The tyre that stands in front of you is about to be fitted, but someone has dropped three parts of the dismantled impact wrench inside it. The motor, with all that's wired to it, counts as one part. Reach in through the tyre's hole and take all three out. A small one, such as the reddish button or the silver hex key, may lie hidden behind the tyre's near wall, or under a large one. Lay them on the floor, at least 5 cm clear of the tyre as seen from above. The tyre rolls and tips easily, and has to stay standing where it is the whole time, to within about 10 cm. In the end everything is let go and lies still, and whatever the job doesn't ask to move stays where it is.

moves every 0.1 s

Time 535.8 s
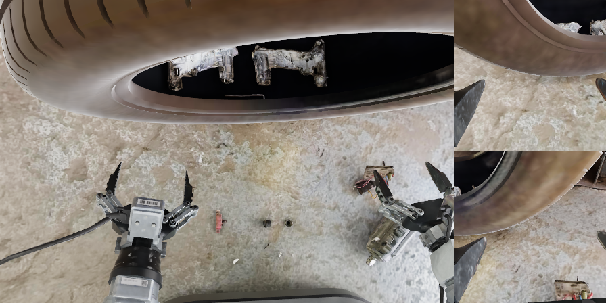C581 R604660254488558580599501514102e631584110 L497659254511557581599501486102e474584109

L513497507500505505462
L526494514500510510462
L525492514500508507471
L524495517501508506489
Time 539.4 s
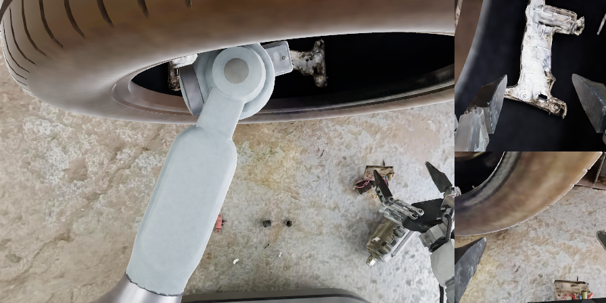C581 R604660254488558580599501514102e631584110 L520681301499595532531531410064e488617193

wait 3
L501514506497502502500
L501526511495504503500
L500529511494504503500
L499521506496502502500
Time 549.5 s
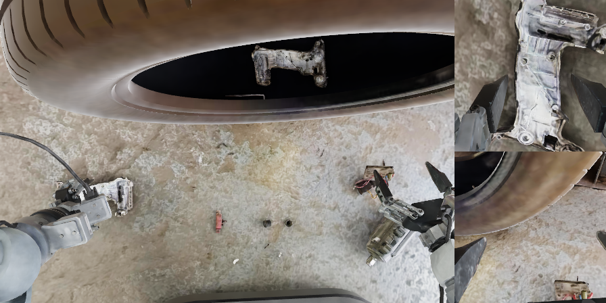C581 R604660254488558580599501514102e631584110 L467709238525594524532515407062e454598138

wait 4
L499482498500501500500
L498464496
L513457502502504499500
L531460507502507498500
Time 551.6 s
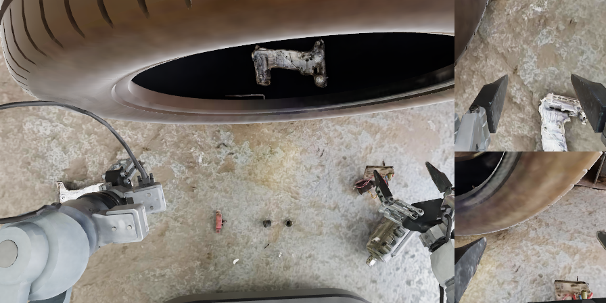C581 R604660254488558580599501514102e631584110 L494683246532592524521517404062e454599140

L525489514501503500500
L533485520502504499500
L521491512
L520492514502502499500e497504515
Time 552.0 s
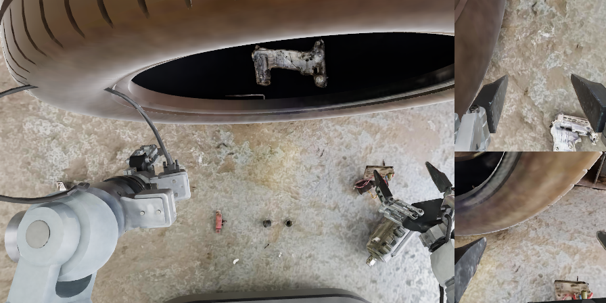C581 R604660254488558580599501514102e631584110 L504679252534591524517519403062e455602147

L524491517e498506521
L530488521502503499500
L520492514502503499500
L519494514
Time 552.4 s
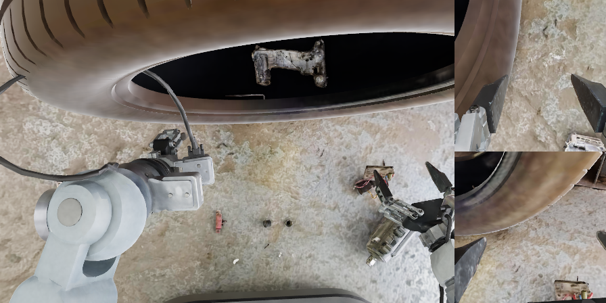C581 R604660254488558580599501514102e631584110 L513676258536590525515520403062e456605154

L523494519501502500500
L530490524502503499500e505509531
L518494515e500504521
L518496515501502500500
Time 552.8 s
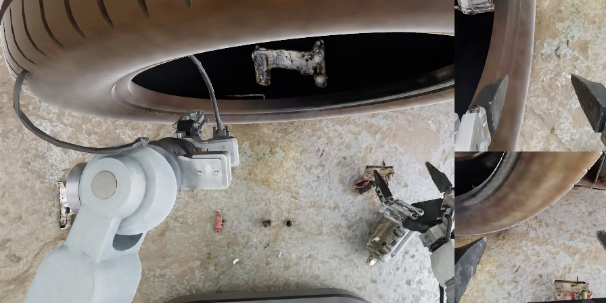C581 R604660254488558580599501514102e631584110 L522673265537590525512522403062e458608163

L521496520501502501500
L528493526502503500500
L518496517
L516498517501501500500
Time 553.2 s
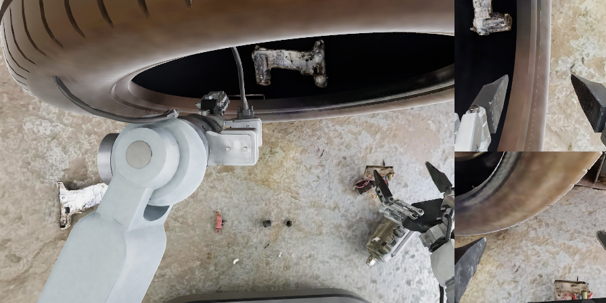C581 R604660254488558580599501514102e631584110 L530671273538589526510524403062e462611173

L520499521501502501500
L527497526502502501500
L516499517
L517501516501502501500e508501522
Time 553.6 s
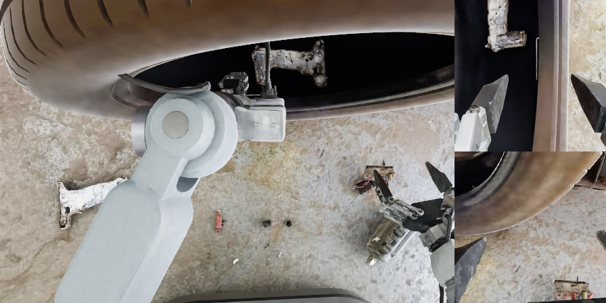C581 R604660254488558580599501514102e631584110 L538670281537589527507526404062e468613182

L520503523e511501529
L526502528501502502500
L515502518
L515506517501502502500
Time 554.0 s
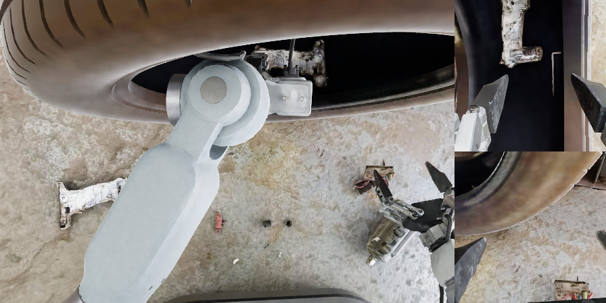C581 R604660254488558580599501514102e631584110 L546671290536589527504527404062e473613192

L518511522501502503500
L523510524501503503500
L514507516501502502500
L510509512500501502500e504496517
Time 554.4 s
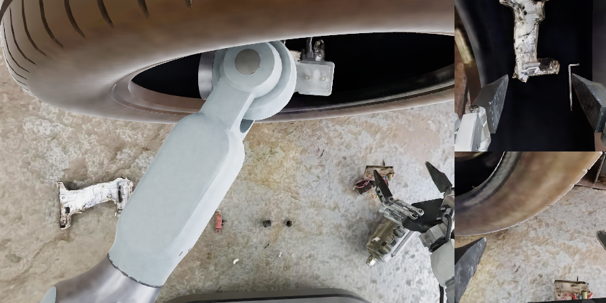C581 R604660254488558580599501514102e631584110 L553674297534590527501529404062e479613200

L509512510500501503500e503495517
L508512510500501503500
L508510507
L506508506500501501500
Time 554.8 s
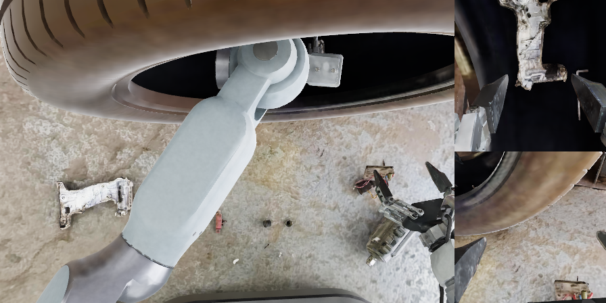C581 R604660254488558580599501514102e631584110 L556679300532591527499528404062e481612205

L504506505
L503505505501501502500
L504505505e500496509
L506505504e500496510
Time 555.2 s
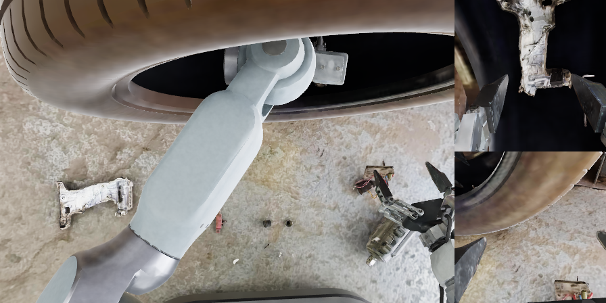C581 R604660254488558580599501514102e631584110 L558681302531591527498529404062e482611207

L502506505
L500504503
hold
hold
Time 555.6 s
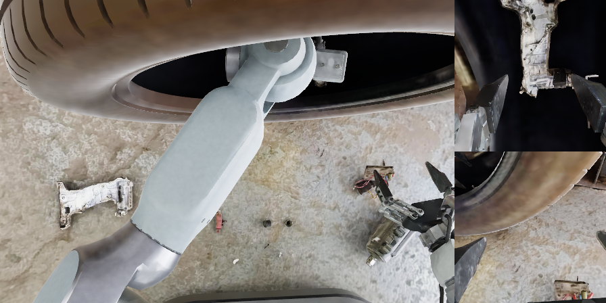C581 R604660254488558580599501514102e631584110 L558682303531591527498529404062e483611209

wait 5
L508512504499501502500
L515523508498501503500
L516527508498501503500
L508521506498500503500
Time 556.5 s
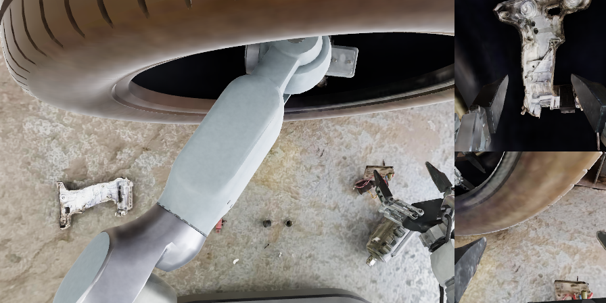C581 R604660254488558580599501514102e631584110 L564689306528593525496527404062e490610213

L503519505e505494513
L503516505e501494512
L499516504
L499513502
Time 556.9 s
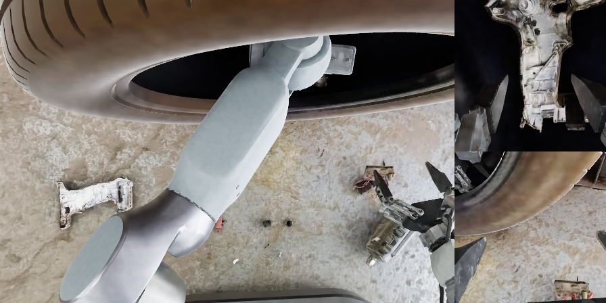C581 R604660254488558580599501514102e631584110 L566695308527593525496527404062e492608217

L502510501
L502508502
L501507502e497495509
L501507502e496494510
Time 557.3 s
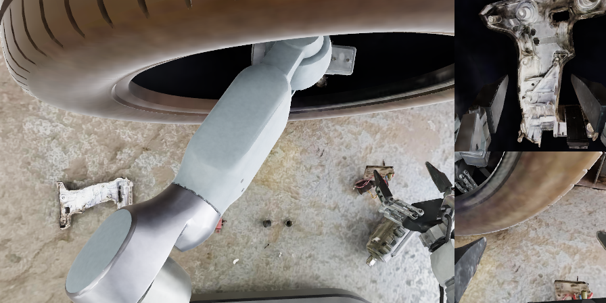C581 R604660254488558580599501514102e631584110 L568698308528593524496527404062e493607219

L497508503
L497507501
L500503500
hold
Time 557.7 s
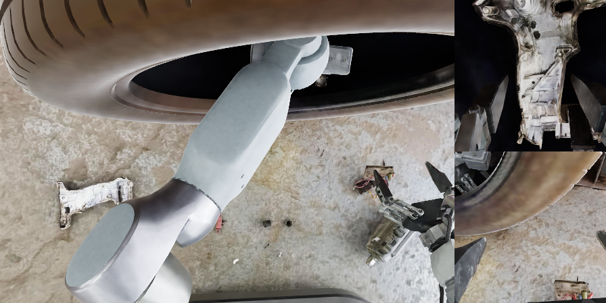C581 R604660254488558580599501514102e631584110 L567700309527593524496526404062e493606220

hold
hold
hold
L500500500500500500460
L500500499500500500460
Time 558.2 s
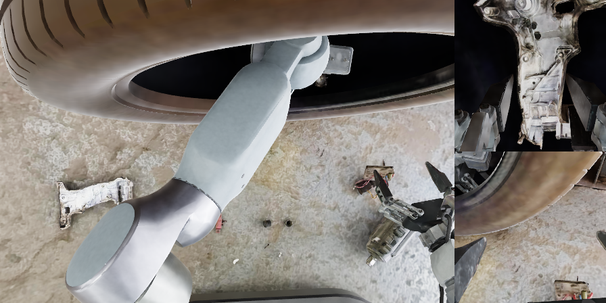C581 R604660254488558580599501514102e631584110 L567700309527593524496527404047e493606220

L500500499500500500460
L499500500500500500460
L496485498502499501460
L494470495505498501460
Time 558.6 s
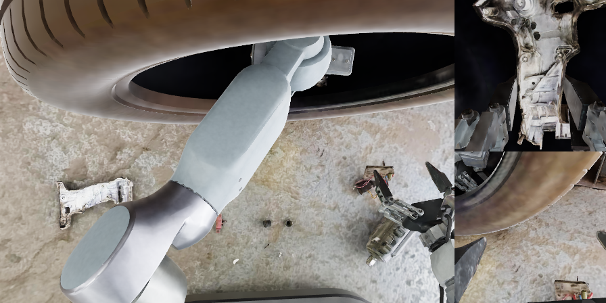C581 R604660254488558580599501514102e631584110 L566697308526593526497528404042e491606220

L494461494503499499490e471498496
L494460492499500498490e473494502
L490461498498501498490
L491462500497501497490
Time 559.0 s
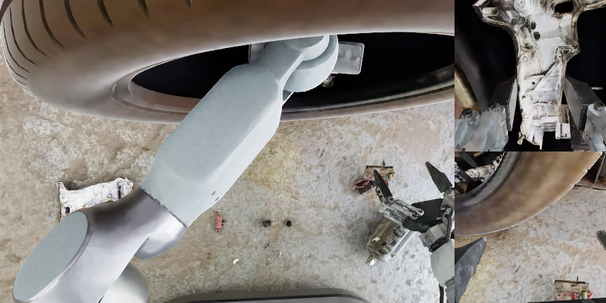C581 R604660254488558580599501514102e631584110 L562683305528593524497526403042e481605219

L489464500
L489464501500501499490
L495478500
L498491502e499501498
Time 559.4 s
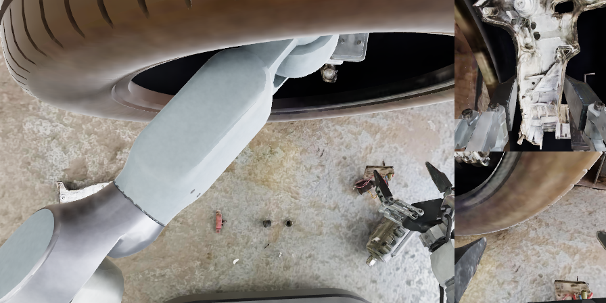C581 R604660254488558580599501514102e631584110 L559672305529593523496525403042e476603221

hold
hold
hold
hold
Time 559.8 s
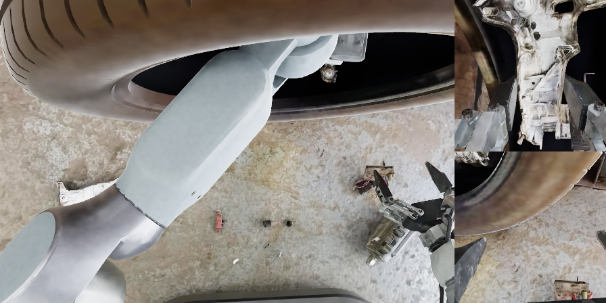C581 R604660254488558580599501514102e631584110 L559672305529593523497525403042e475603219

hold
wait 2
L497486483505503497490
L494473465510507495490
L492476459509507497490
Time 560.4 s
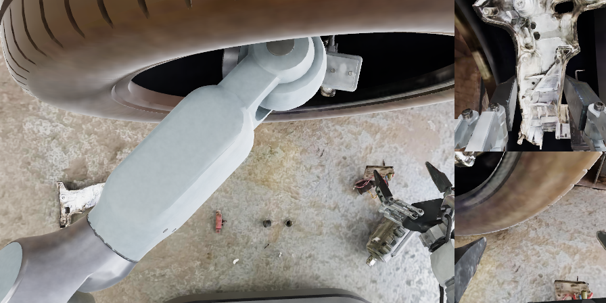C581 R604660254488558580599501514102e631584110 L557666296534590528492532406042e468605211

L495482463507506498490e478508462
L494485466506505499490e484508462
L495493477502503499490
L493498478501502500490
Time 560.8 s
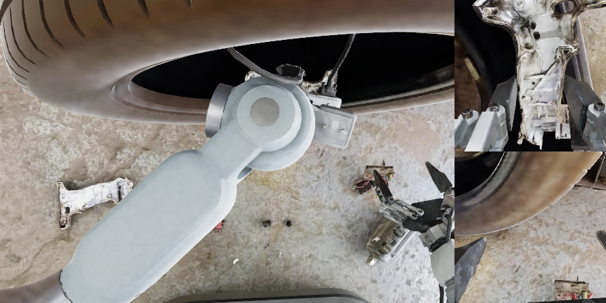C581 R604660254488558580599501514102e631584110 L555662285537587532487539409042e461607199

L488501473501501502490
L486504464501502503490e488503466
L494502477e499506473
L492506478498500501490
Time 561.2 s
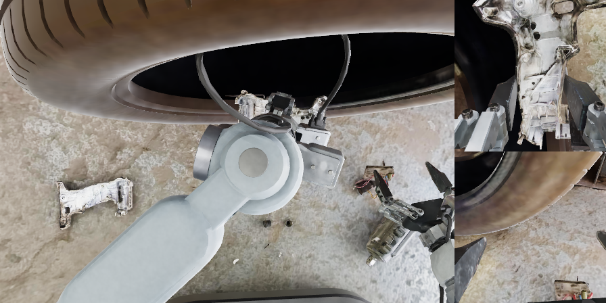C581 R604660254488558580599501514102e631584110 L551663274535588532484539409042e457607189

L486510476498499503490
L483515469498500504490
L491510479e501503478
L490512481498499503490e505505478
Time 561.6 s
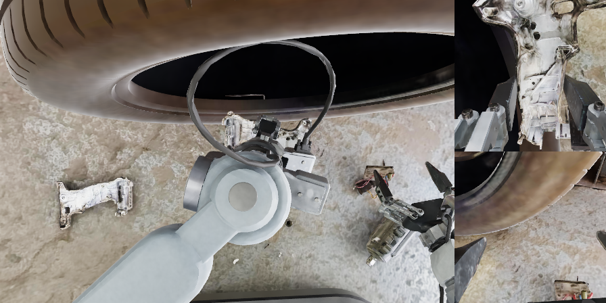C581 R604660254488558580599501514102e631584110 L545667265531590530482537409042e455607182

L487516478497498504490
L483521473496499505490
L489514483497499503490
L488516485497499504490e507504482
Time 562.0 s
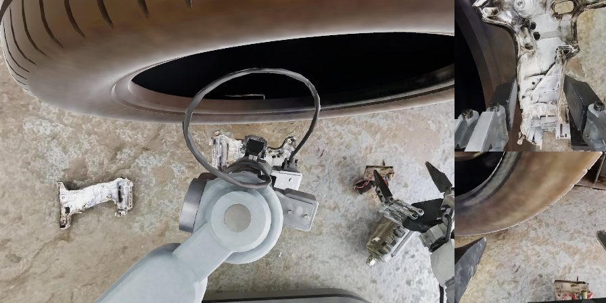C581 R604660254488558580599501514102e631584110 L540673258525593527482532407042e454607176

L484522483497498505490e509505478
L483528476495497505490
L488518486497498504490
L488518489497499504490
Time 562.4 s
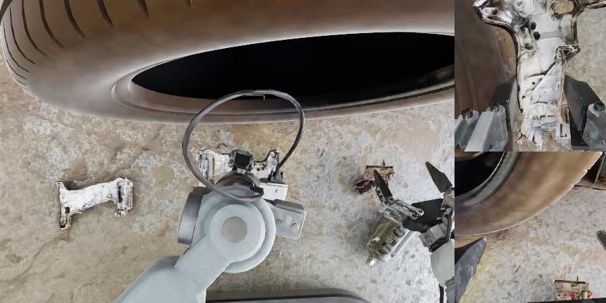C581 R604660254488558580599501514102e631584110 L535681252519595524483527405042e456608169

L483525487496498505490e510504486
L479532483495497507490e513505482
L489521487496498503490
L490521492497498503490
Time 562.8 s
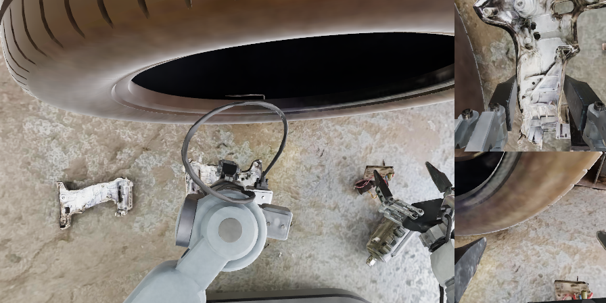C581 R604660254488558580599501514102e631584110 L529691247512597519483521404042e460609165

L487526494497498505490
L486529491496498505490e515506492
L490523493497498504490e516506490
L494520495498498502490
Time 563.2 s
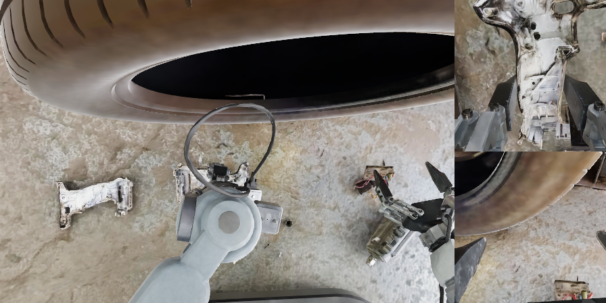C581 R604660254488558580599501514102e631584110 L525700245506599516485517403042e464611163

L496518497
L497515498
L499513498e513504494
L499510499499499501490e514505494
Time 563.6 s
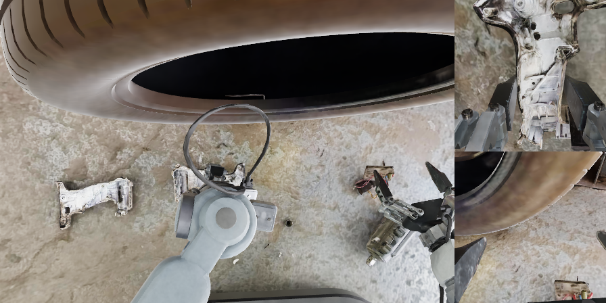C581 R604660254488558580599501514102e631584110 L524705244505599516485516403042e467612161

L499509498
L498509499
L498509500
L499508499
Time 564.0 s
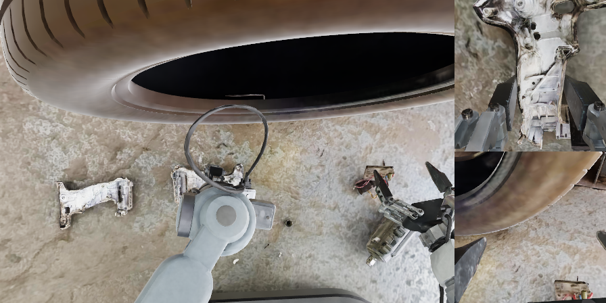C581 R604660254488558580599501514102e631584110 L524709244504599515485516402042e469613161

L500505500
L500502500e505502498
Le505501498
hold
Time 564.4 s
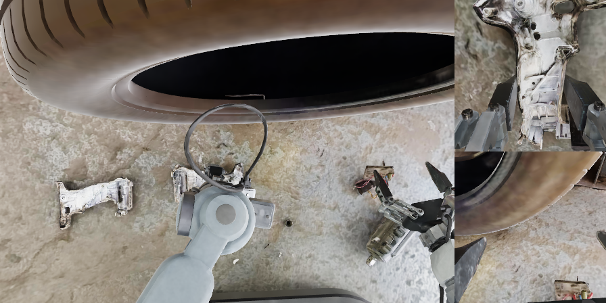C581 R604660254488558580599501514102e631584110 L524709244504599515486516402042e470613160

hold
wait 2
L500501499499500500520
L500501499499500500520
L500500501500500500517
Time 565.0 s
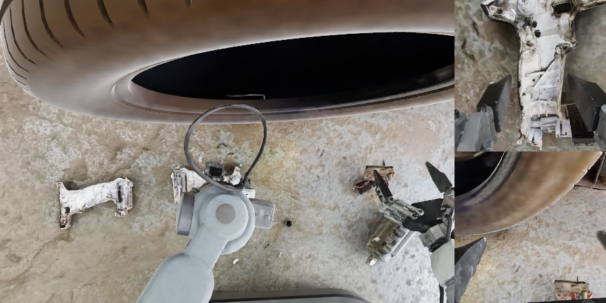C581 R604660254488558580599501514102e631584110 L524710244504599515485515402057e470613160

L500500501500500500506
hold
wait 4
L500485499
L499470498
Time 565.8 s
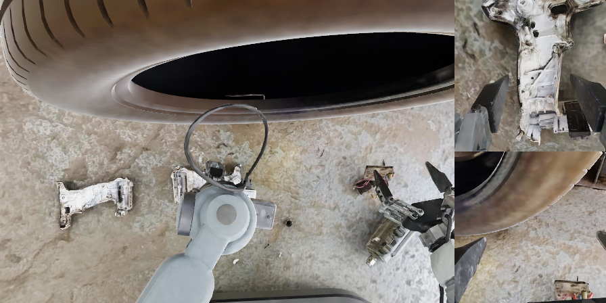C581 R604660254488558580599501514102e631584110 L524706243504599513485514402060e470613161

L504461507501498497500
L509459513501496495500
L513462523502496494500
L515465529502497494500
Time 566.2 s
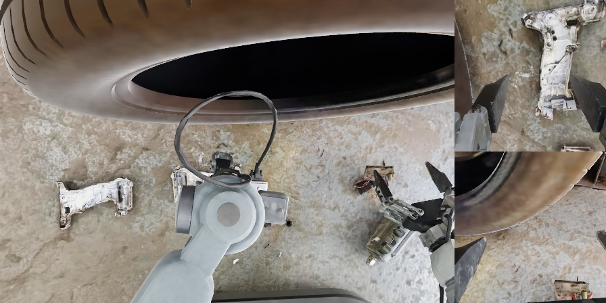C581 R604660254488558580599501514102e631584110 L528691248510598514490515402060e469613163

L515469532502497494500
L516471535503497494500
L509483522502498497500
L502493508
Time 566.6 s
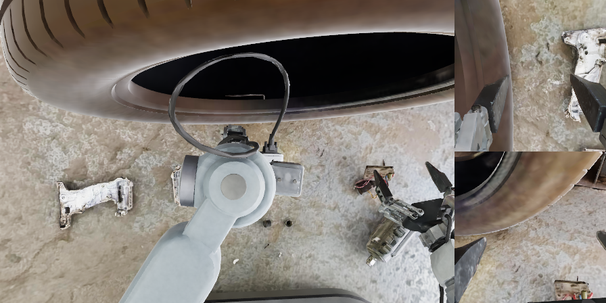C581 R604660254488558580599501514102e631584110 L533682259516597517494518402060e472615170

L499500500
hold
hold
L504493512501499499485
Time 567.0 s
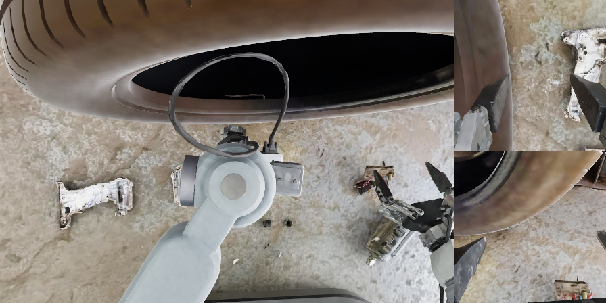C581 R604660254488558580599501514102e631584110 L533682259516597517494518402058e472615171

L509485525503499497485
L511482530503499496489
L509485531503499497500e500500526
L509487533503499498500e499498530
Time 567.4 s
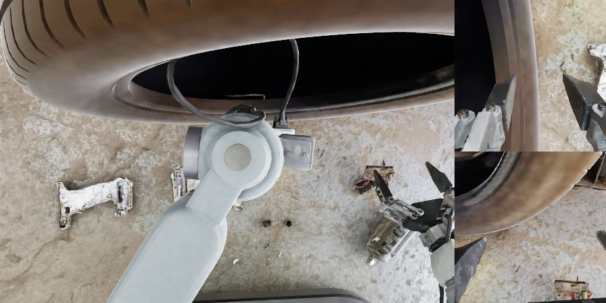C581 R604660254488558580599501514102e631584110 L537676271520596521497522402046e474616179

L507488533503499499500
L507493533
L508496534500499499500
L506498534e502494536
